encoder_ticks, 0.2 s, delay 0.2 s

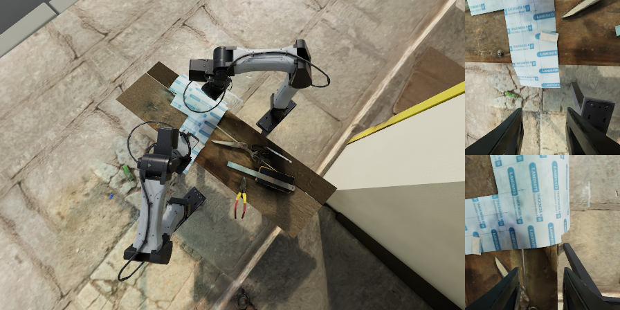R joints 43 86 81 -76 6 38, 223 -127 218, 19 4 -98, 8 -100 -2, 40. L joints -53 64 74 -83 -2 31, 127 150 259, 20 -20 -96, -98 -13 -18, 42. Camera -110 132 1077, 12 -14 -98, -72 -69 1
2539,3024,2969,1185,2117,2477,40,1447,2777,2889,1099,2025,2401,42

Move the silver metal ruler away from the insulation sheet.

2641,3137,3037,1186,2092,2601,40,1267,2849,2886,1117,2017,2450,42
